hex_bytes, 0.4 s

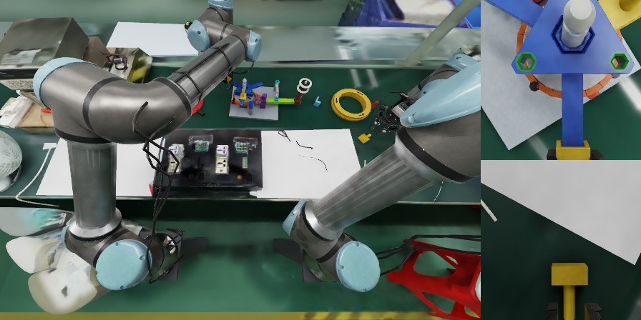R 603 684 427, -14 99 -9, -50 0 86, 24. L -62 635 670, -1 100 -1, -61 -1 -79, 26. Camera 753, 0 93 38, 100 0 0

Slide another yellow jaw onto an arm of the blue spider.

800800800800800800B938D07FF7FF800800800FFD
